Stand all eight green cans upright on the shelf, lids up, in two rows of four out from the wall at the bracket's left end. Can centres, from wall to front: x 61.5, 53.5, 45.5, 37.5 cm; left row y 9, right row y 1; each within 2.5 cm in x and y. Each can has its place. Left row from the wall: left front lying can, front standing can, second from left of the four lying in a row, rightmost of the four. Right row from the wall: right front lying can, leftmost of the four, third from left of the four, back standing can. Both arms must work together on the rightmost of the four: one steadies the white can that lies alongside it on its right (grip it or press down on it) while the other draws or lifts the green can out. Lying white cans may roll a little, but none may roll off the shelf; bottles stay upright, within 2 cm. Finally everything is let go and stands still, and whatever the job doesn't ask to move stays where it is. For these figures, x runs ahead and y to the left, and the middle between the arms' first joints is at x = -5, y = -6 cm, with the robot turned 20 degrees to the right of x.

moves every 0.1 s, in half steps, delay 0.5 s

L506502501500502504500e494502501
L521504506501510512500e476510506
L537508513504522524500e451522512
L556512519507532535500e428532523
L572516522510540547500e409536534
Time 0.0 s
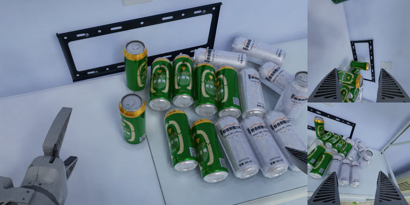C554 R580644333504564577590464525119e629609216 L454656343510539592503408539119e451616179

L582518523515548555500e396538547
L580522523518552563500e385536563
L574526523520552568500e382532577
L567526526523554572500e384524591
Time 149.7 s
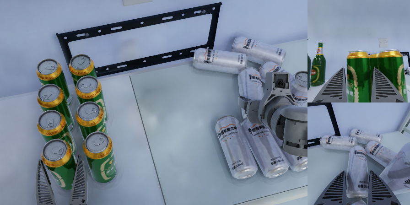C554 R570695393503571571600500495069e621578295 L444679338483478596598504518079e433642206

R502472498 L508488473
R505476491502500498505 L505488471496500498500
R505476486506502499505 L507488471496500498500
R501472486508502499500 L508488473496500500505
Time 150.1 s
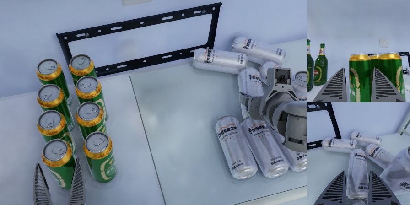C554 R569689393503570571600500495069e621575295 L444676334482480596598503519079e433639202

R503472488508500499500 L508486475498502500505
R501472488508500501500 L508484477
R503472488508502501500 L510480477
R503472488508502499500 L510478477
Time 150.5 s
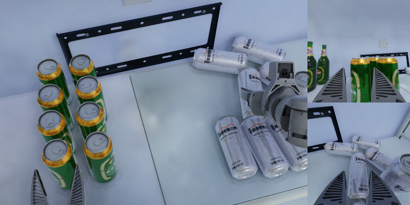C554 R569684392503569573600500496073e622571293 L444673329482483597598503519079e433634196

R501472488508500499500 L508478477
R501472488510500501500 L508476477
R503472488510500501500 L508476475
R503474488508502499500 L508476475
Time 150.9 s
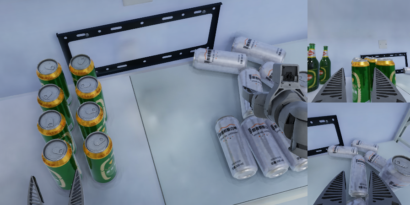C554 R569679390503565576600500496073e624570291 L445670324482484597598504518083e433630192

R501472488508502499500e516512474 L508478477
R499472486508500501500e519516470 L508478477
R502480482506500501500 L508478475
R505494488 L505484484
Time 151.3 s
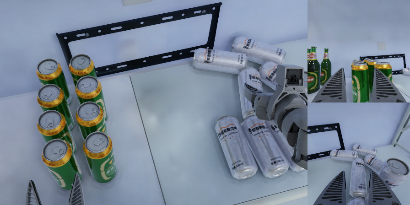C554 R569673387503559580600500496073e626570288 L446667320483484597598504518083e434626188

R502496498 L503492494
L504494500
L504496500
L504496500
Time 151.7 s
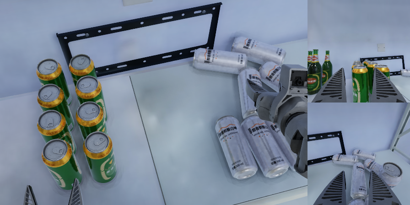C554 R569668385503555584600500496073e628571284 L447663316483484597598504518083e434622186

L504496500
L502498500
L502498500
hold
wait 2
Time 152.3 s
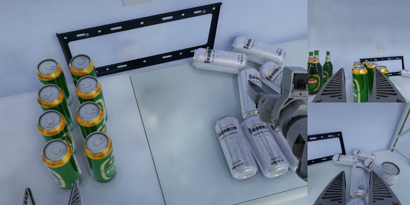C554 R569667385503554584600500496073e629571283 L447662315483484597598503518083e434621184

hold
hold
hold
hold
